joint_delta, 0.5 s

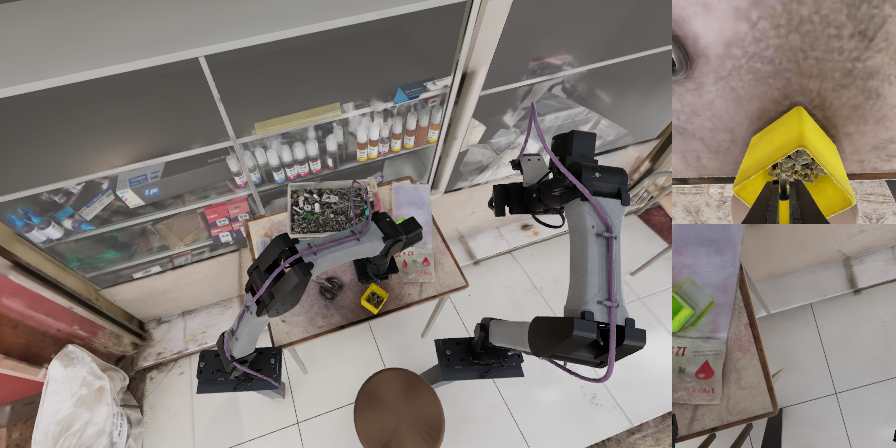R joints -13 74 91 -80 -6 -11, 271 -354 310, 45 1 -89, 0 -100 -1, 90. L joints -62 121 101 -72 1 -73, 186 -40 98, -3 4 -100, 19 -98 -4, 4. Camera -144 68 947, 51 -2 -86, -5 -100 0

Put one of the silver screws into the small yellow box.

L446482435566500425496
